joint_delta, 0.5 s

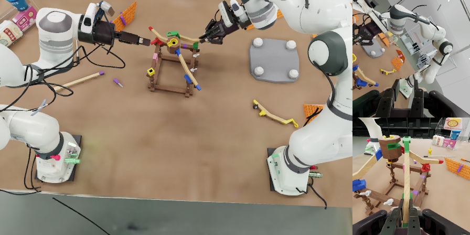R joints 7 28 17 -108 64 120 -126, 514 -103 195, -25 83 -51, 96 29 1, 12. L joints -11 -32 -17 -153 -99 110 61, 301 116 439, -6 -98 -19, -53 -13 84, 31. Camera -262 -6 1205, 35 0 -94, 5 -100 2

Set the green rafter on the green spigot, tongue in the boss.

R501510500500506507489488 L500500500500500500500501
